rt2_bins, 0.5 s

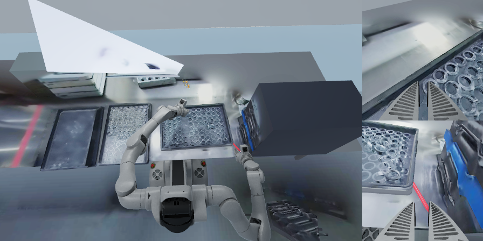R 364 -459 66, 66 -7 -75, 5 -99 13, 30. L 730 -99 69, 53 -37 -76, -57 -82 0, 18. Camera -119 -18 1401, 49 -2 -87, -5 -100 0

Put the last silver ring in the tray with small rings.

0 148 124 114 128 128 128 191 130 126 119 128 128 128 219
